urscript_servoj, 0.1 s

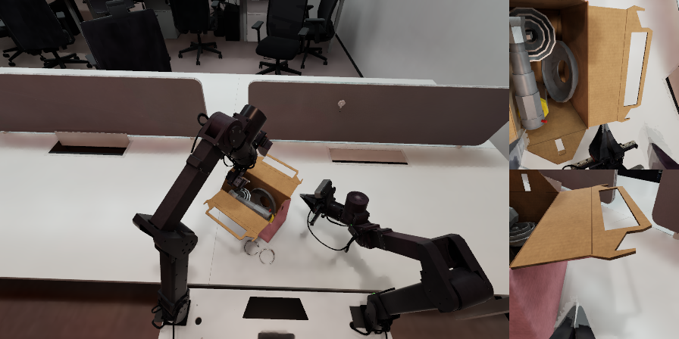R joints 15 84 30 41 -37 -10, 346 -101 136, 58 78 -21, 80 -60 0, 0. L joints -35 109 138 -92 -2 -88, 334 77 304, 36 -25 -90, 72 -54 44, 87. Camera -100 75 817, 64 0 -77, 2 -100 2
servoj([0.2627, 1.4624, 0.5186, 0.7112, -0.6404, -0.1701]) # right
rq_move(255) # right
servoj([-0.6047, 1.8956, 2.4148, -1.6044, -0.0318, -1.5317]) # left
rq_move(3) # left

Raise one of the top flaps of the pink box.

servoj([0.2645, 1.4595, 0.5189, 0.7143, -0.6419, -0.1671]) # right
servoj([-0.6060, 1.8933, 2.4070, -1.5972, -0.0359, -1.5276]) # left
rq_move(0) # left
